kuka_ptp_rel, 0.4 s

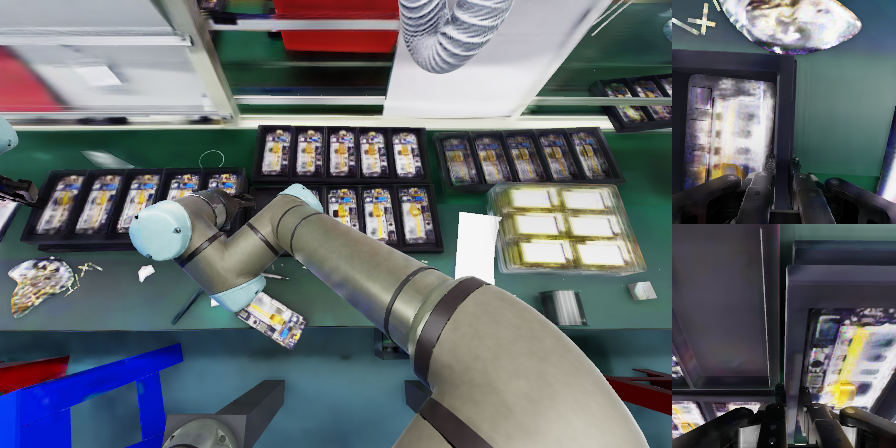R joints 135 -48 85 -154 -114 39, 539 277 82, 57 1 -82, -2 100 0, 12. L joints 120 -56 84 -118 -91 29, 529 755 82, 0 0 -100, -2 100 0, 13. Camera 235 43 699, 36 -1 -93, 0 -100 0

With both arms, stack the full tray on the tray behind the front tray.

R: PTP_REL {A1 -0.42, A2 -0.28, A3 0.57, A4 -0.47, A5 0.21, A6 -0.42}
R: GRIP(0.4)
L: PTP_REL {A1 -0.46, A2 -0.23, A3 0.38, A4 -0.15, A5 -0.01, A6 -0.47}
L: GRIP(0.4)
